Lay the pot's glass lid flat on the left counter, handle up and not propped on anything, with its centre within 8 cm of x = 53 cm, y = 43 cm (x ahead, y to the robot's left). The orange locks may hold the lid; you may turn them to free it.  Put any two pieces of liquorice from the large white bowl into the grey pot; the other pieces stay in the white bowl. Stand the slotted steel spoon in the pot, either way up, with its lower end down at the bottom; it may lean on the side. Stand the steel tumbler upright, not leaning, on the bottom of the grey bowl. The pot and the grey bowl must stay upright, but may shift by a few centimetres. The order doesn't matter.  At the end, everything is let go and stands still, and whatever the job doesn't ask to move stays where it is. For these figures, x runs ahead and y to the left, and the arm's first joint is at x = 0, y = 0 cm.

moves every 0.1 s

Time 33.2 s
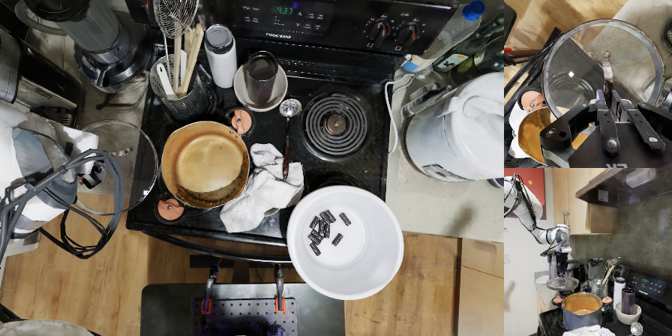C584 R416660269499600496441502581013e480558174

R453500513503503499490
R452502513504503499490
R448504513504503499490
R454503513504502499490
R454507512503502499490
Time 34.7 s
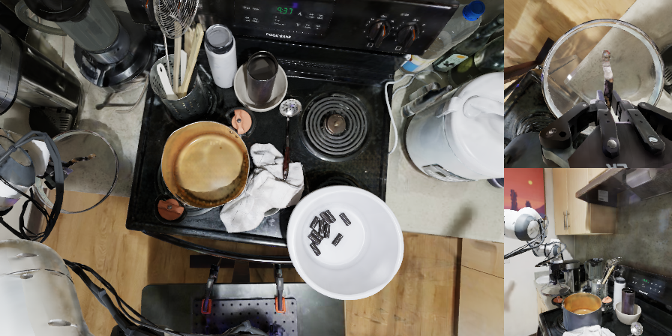C584 R383685269500600494442505581013e463577192

R483530514506503501490
R485532513506502501490
R486534511505502501490
R486537511506502501490
R487531511506502501490
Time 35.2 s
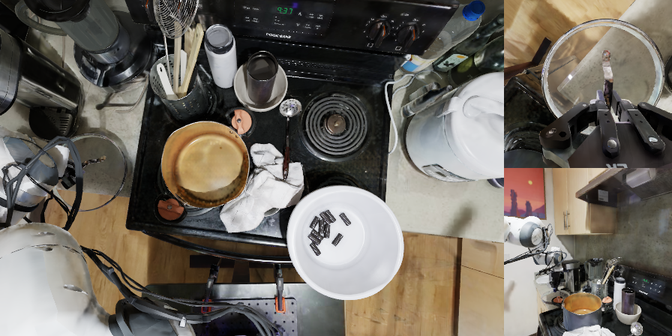C584 R382700269500600494442505581013e461584196

R487529510506502500490
R487525510505502500490
R487521510506503501490
R486517511506503501490
R486514511506502501490
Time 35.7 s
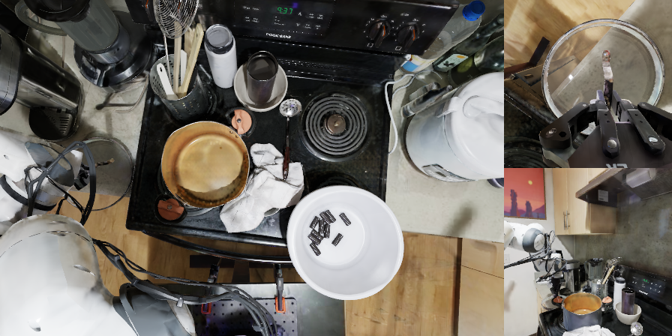C584 R383712269500600494442505581013e459589199

R487508511506502501490
R487505511506502501490
R487504510506502501490
R487504510506502500490
R487504510505502500490
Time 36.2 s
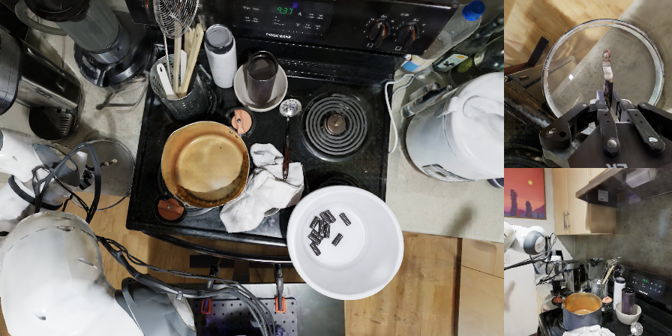C584 R382716270500600495442505581013e458592200

R487505510505502501490
R487505509505502501490
R488504508505502501490
R489503508505502500490
R489503507505502500490
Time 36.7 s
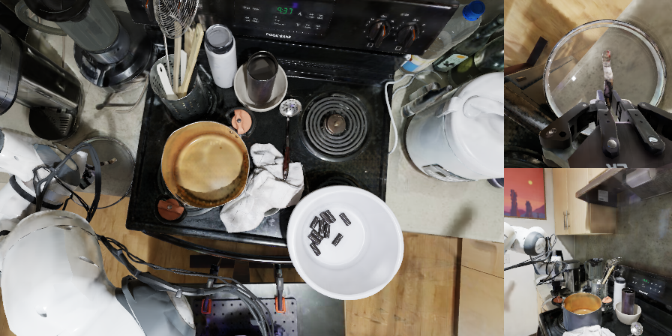C584 R382716270500600495442504581013e457592200

R489502507505502500490
R489502507505502500490
R490502506504501500490
R491502506504501500490
R493502505503501501490
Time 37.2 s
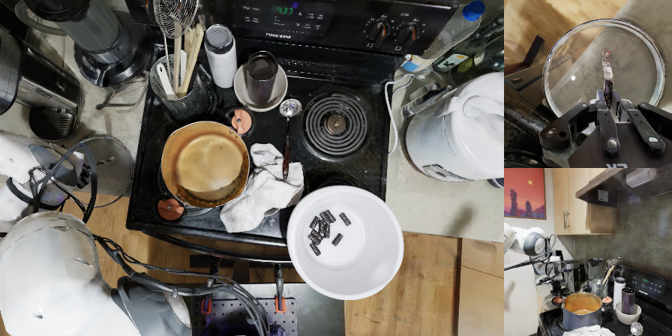C584 R380716271500600498443502582013e456593200

R495502503
R498502502
R501502501
R501502500
R502502500
R502502500
R502502500
R502502499
R502502499
R502502499
R502502499
R502502499
R502502499
